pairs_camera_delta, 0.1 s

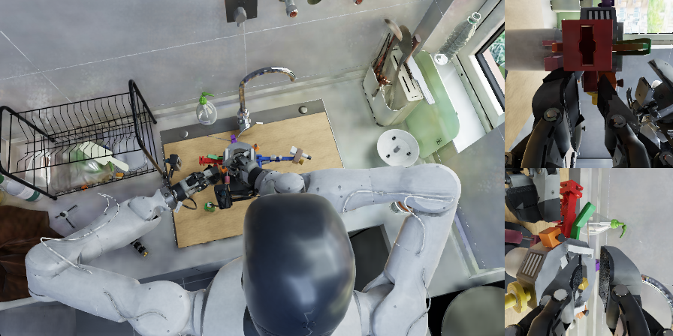R -67 -15 1042, -67 -34 66, -16 -80 -58, 15. L -118 10 1116, 85 -50 16, -1 -33 -94, 11. Camera 1243, -1 -32 -95

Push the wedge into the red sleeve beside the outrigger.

R: position x=+0 y=+0 z=+0 grip=+1 | L: position x=+0 y=-2 z=+1 rotation rx=+0.0 ry=-0.1 rz=-0.1 grip=-11
